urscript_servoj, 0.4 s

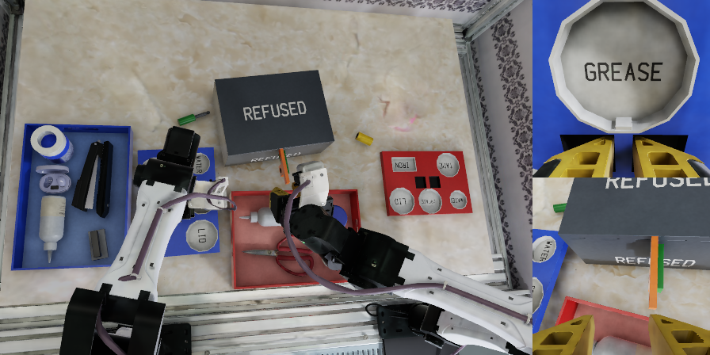R joints 59 93 63 -19 27 38, 280 18 144, 69 26 -67, 24 -96 -13, 33. L joints -12 96 59 -51 2 74, 281 228 41, 3 -4 -100, -100 -3 -3, 10. Camera 153 202 860, 20 -19 -96, -5 -98 19
servoj([1.0312, 1.6186, 1.0985, -0.3400, 0.4628, 0.6623]) # right
rq_move(163) # right
servoj([-0.2028, 1.6814, 1.0380, -0.8822, 0.0423, 1.2941]) # left
rq_move(228) # left

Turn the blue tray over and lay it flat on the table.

servoj([1.0391, 1.6953, 1.1416, -0.4579, 0.5703, 0.7230]) # right
rq_move(161) # right
servoj([-0.2075, 1.7147, 0.9869, -0.8341, 0.0219, 1.3202]) # left
rq_move(255) # left
